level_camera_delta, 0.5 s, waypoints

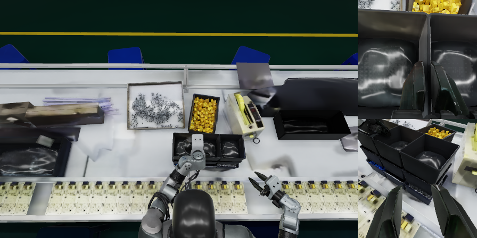R 331 898 203, -57 35 74, 79 1 61, 32. L 99 951 361, 6 72 69, 100 -6 -2, 6. Camera 1131, 1 88 47, 100 -1 0

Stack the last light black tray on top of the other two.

R500500500500500500501 L497509502500498500526
